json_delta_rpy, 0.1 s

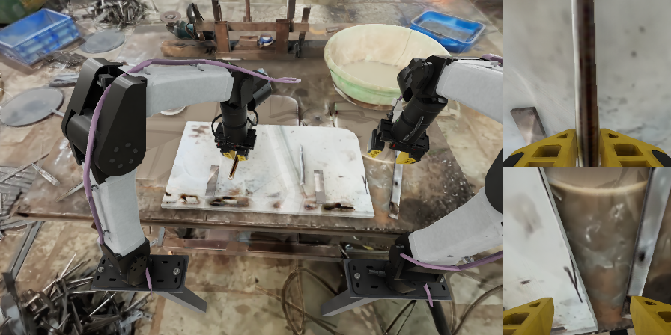R 267 -304 101, 3 2 -100, -29 -96 -3, 53. L 287 78 72, 0 4 -100, -18 -98 -4, 14. Camera -124 8 607, 57 4 -82, 3 -100 -3

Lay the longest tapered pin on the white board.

{"right": {"position": {"x": -0.7, "y": -4.1, "z": -0.1}, "rotation": {"roll": 0.0, "pitch": 0.2, "yaw": -0.2}, "grip": 0.57}, "left": {"position": {"x": 0.1, "y": -6.5, "z": -0.8}, "rotation": {"roll": 0.0, "pitch": 0.2, "yaw": 0.6}, "grip": 0.00}}
